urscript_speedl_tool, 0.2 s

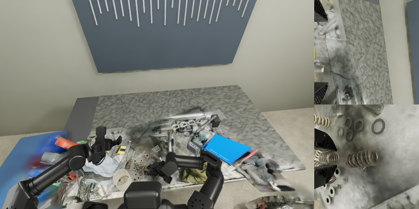R -99 1179 433, -47 84 28, -52 0 -85, 26. L -322 850 542, 5 58 81, 100 3 -9, 105. Camera 1214, -1 71 70, 100 2 0

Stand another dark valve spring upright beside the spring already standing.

speedl(in_tool([-0.021, 0.001, -0.024, 0.35, 0.27, 0.57]), a=5) # right
rq_move(217) # right
speedl(in_tool([0.000, 0.000, 0.000, 0.00, 0.00, 0.00]), a=5) # left
rq_move(0) # left
